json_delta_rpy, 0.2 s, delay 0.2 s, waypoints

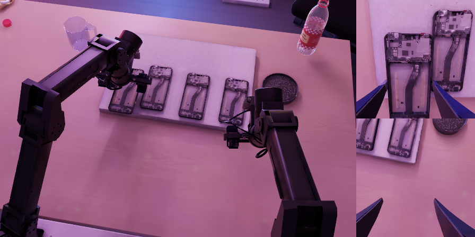R 328 -242 129, 39 8 -92, 18 -98 -1, 86. L 482 147 65, 28 0 -96, -2 -100 0, 74. Camera -227 -137 1066, 53 9 -84, 17 -99 0

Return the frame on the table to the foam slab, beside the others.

{"right": {"position": {"x": -0.2, "y": 0.8, "z": -0.3}, "rotation": {"roll": -0.3, "pitch": -0.1, "yaw": 0.2}, "grip": 1.00}, "left": {"position": {"x": 29.8, "y": 20.7, "z": -8.9}, "rotation": {"roll": 0.0, "pitch": 0.4, "yaw": -0.6}, "grip": 0.71}}
